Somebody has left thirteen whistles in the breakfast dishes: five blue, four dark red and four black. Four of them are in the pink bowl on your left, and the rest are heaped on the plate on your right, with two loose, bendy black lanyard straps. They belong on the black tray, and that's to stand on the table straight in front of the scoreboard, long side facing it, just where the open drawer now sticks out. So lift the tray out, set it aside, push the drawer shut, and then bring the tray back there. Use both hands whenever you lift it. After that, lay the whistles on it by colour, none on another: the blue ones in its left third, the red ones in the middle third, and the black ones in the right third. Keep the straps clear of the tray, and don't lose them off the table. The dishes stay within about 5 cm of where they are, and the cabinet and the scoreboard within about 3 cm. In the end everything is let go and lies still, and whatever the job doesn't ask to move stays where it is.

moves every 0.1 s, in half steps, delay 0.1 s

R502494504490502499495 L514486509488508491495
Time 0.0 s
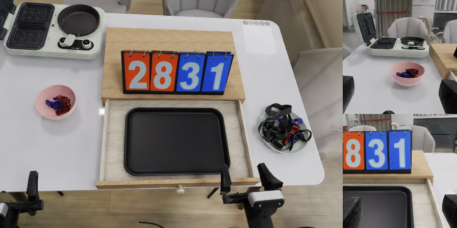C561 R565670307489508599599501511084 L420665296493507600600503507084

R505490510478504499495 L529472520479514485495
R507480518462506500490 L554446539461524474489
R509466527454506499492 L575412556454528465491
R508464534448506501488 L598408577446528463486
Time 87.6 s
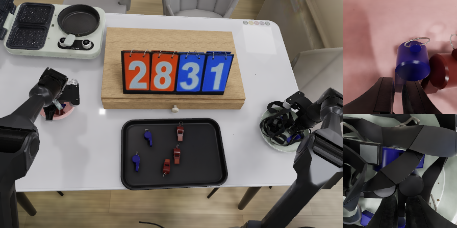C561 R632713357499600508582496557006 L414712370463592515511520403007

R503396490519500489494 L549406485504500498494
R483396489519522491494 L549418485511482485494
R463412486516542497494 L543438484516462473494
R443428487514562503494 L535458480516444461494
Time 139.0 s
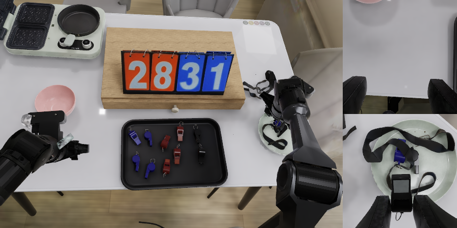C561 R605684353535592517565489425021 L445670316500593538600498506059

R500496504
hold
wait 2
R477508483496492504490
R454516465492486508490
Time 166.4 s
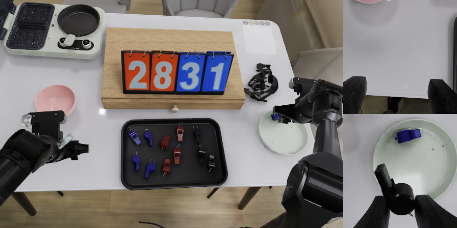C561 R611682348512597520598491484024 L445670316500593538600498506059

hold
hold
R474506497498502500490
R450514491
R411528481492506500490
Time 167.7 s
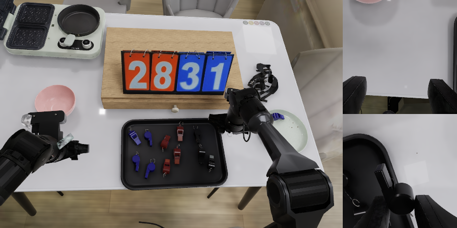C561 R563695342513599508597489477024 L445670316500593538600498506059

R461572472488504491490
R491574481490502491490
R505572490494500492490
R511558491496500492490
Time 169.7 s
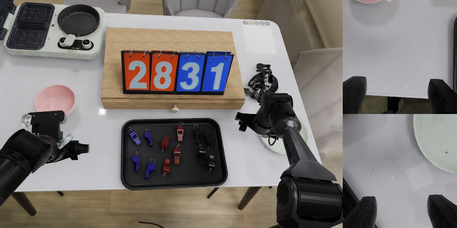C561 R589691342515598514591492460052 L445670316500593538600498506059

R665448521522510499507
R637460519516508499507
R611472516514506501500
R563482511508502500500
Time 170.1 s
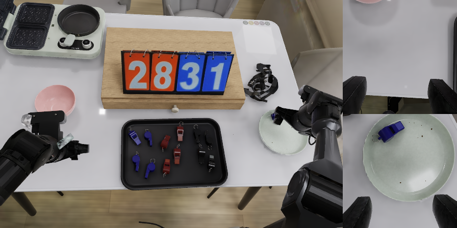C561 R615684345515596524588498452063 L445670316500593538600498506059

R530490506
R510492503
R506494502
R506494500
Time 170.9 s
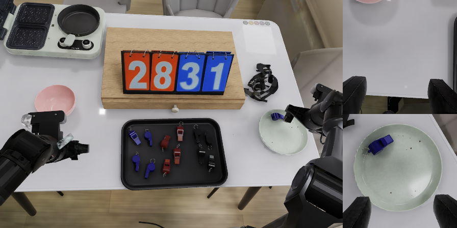C561 R620683346514595526587500452064 L445670316500593538600498506059

hold
hold
R499510514500514508481
R499520526501528518481
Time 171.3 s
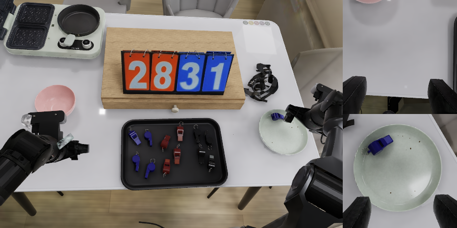C561 R621683346514596526587500451060 L445670316500593538600498506059

R496534544500548532491
R491542556502560540500
R489546561502568544500
R489546561501570546500
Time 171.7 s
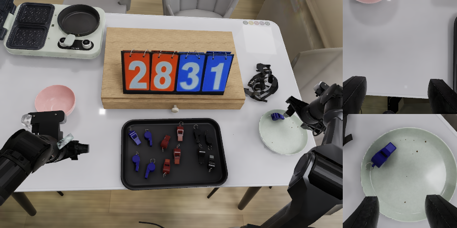C561 R621689353505597523572512431046 L445670316500593538600498506059

R487546555502566544500
R485544549502560540500
R486552535503540526500
R484558527501520514500
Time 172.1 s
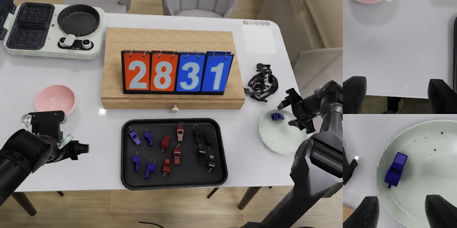C561 R620700362492597523539524411046 L445670316500593538600498506059

R489536517504508506500
R488514507
R486496503
R486490501
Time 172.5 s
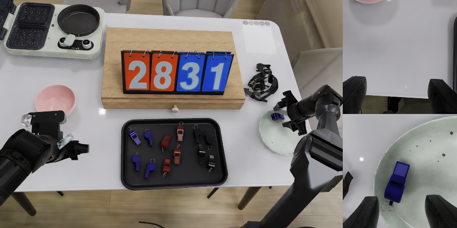C561 R620707364490597524532525409046 L445670316500593538600498506059

R486490501
R486490501
R488490499
R492490500
R496490502
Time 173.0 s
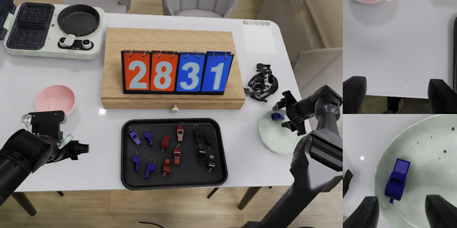C561 R619707364489597524532526409046 L445670316500593538600498506059

R498494502
hold
hold
hold
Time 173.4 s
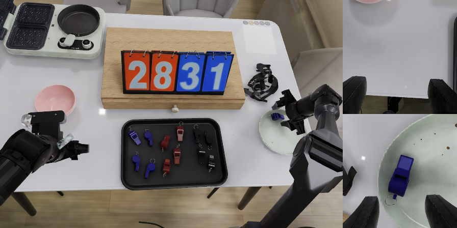C561 R618706365489596524532527409046 L445670316500593538600498506059

hold
R502506504
R500514508
R499528512
R499540514
R497546514
R497546512
R498534508
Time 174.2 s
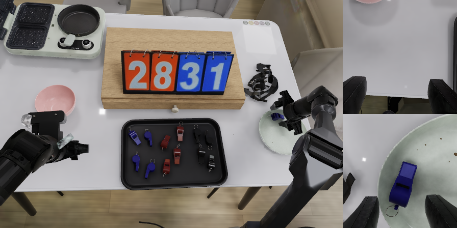C561 R618711367490596525531527409046 L445670316500593538600498506059

R498522502
R498514500
R500510498
R500510498
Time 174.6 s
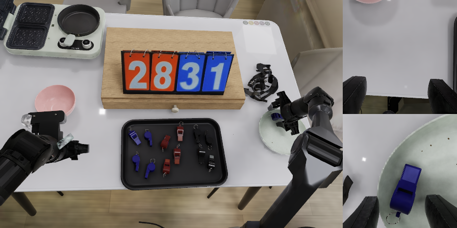C561 R617713368490596525531527409046 L445670316500593538600498506059

R500510498
R500510498
R500506498498498500460
R500504500498498500460
R500504498498500500469
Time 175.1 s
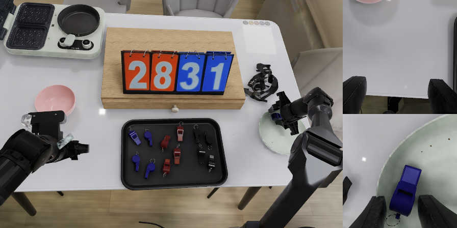C561 R617714368489596525531527409028 L445670316500593538600498506059

R500504498498500500476
R500504500498498500476
R500504498498500500476
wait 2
R500494496
R500486494
R503466486
R505446480
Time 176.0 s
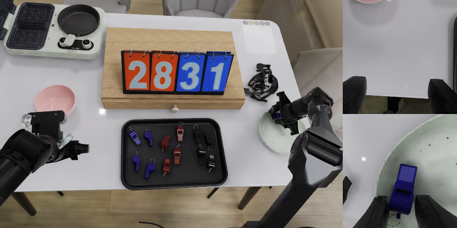C561 R617713368489596525532527409024 L445670316500593538600498506059

R504420472500500496490
R506396472502498492490
R490396467500486470490
R474408463495474450490
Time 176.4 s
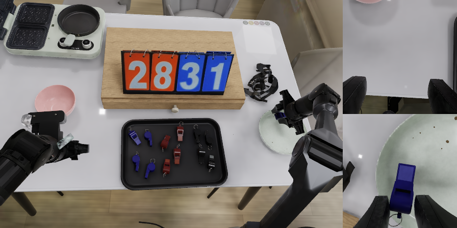C561 R617704363490597522535524409024 L445670316500593538600498506059

R458414458492466433490
R448418459492462429490
R462426464494468436490
R474434471495472444490
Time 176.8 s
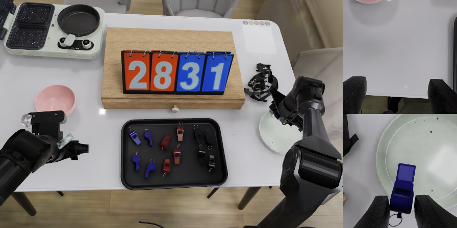C561 R608691356518597517558503419024 L445670316500593538600498506059

R493456482498484462490
R507476488499494478490
R516488493501500488490
R516492495500502492490
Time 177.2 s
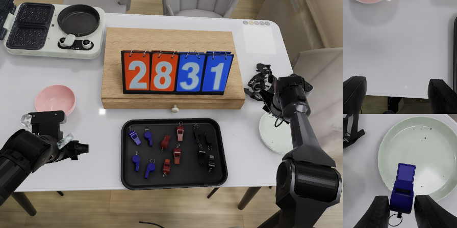C561 R604685354532593518566492425024 L445670316500593538600498506059

R516492497500500492490
R516490497502500492490
R514492497500500494490
R510496499
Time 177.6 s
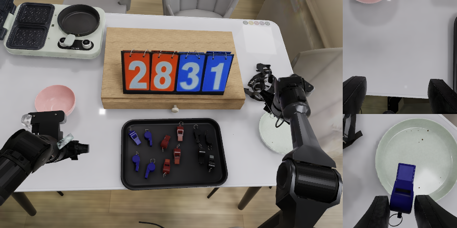C561 R605684354534592518566490425024 L445670316500593538600498506059

R506498500
R504498500
hold
hold
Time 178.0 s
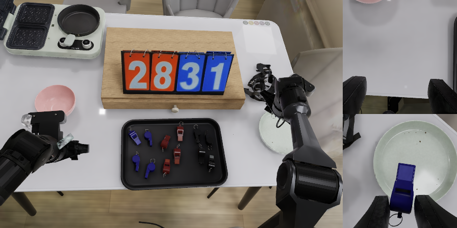C561 R606684354535592518566489425023 L445670316500593538600498506059

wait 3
R472504494500492504490
R445508489498482508490
R397516478493466514490
R359524472491452520490
R336530467489444523490
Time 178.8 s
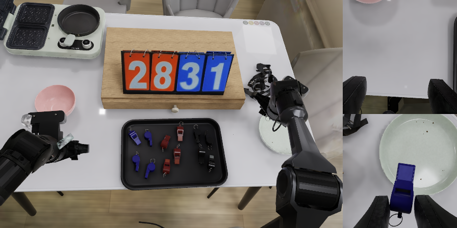C561 R597684351530593519573491432023 L445670316500593538600498506059

R326532464486440527490
R322532462486440527490
R320532458484440527490
R318532456484440527490
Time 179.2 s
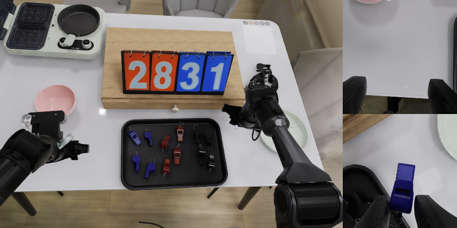C561 R570688345511597520591498459023 L445670316500593538600498506059

R318532456484440529490
R318532454482440529490
R316534452482440529490
R314534450480442529490
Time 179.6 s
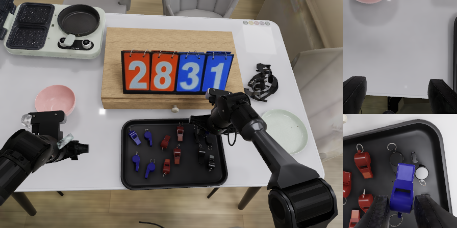C561 R543691339493599514599508492023 L445670316500593538600498506059

R312526454482442531490
R320524454482444531490
R326524454480444531490
R364540461485458525490
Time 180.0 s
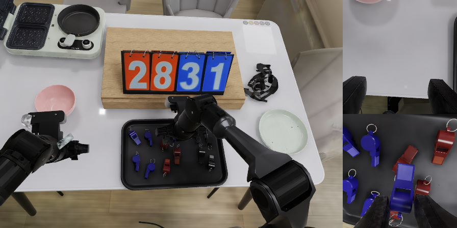C561 R516696333478598501595521523023 L445670316500593538600498506059

R398552464487472517490
R437564475489488513490
R459566482491496512490
R473558484491500510490
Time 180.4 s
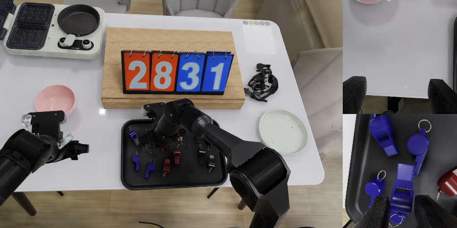C561 R503705330473596494589527537023 L445670316500593538600498506059

R479548481492500508490
R481528481492500508514
R481512481492502508507
R483504481492502508500
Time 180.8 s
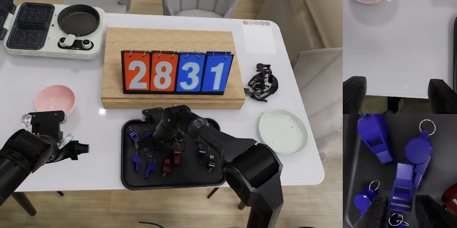C561 R502712330472596494588528538028 L445670316500593538600498506059

R483500481492502506500
R487472481490502505500
R491442481490502505500
R507416482494504506500
